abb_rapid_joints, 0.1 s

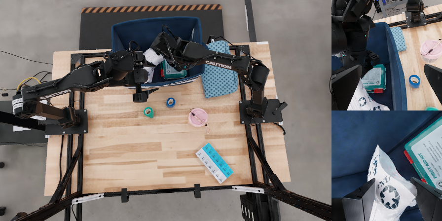R joints -25 116 99 -38 16 94, 272 -12 173, 48 38 -79, -41 -69 -59, 46. L joints 13 86 87 -35 1 19, 101 26 325, 18 -80 -58, -96 -2 -27, 79. Camera -167 -6 1041, 19 -1 -98, -6 -100 0
T_ROB_R: MoveAbsJ [-25.5,115.5,99.0,-37.8,15.6,93.6], vmax, fine, tool0;
T_ROB_R: g_MoveTo 46.2;
T_ROB_L: MoveAbsJ [13.4,86.5,86.7,-35.1,0.9,19.4], vmax, fine, tool0;
T_ROB_L: g_MoveTo 79.5;

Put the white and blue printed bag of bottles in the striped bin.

T_ROB_R: MoveAbsJ [-25.3,120.0,97.3,-31.9,18.6,88.4], vmax, fine, tool0;
T_ROB_R: g_MoveTo 1.8;
T_ROB_L: MoveAbsJ [7.3,92.2,84.7,-30.9,-1.7,38.6], vmax, fine, tool0;
T_ROB_L: g_MoveTo 79.3;
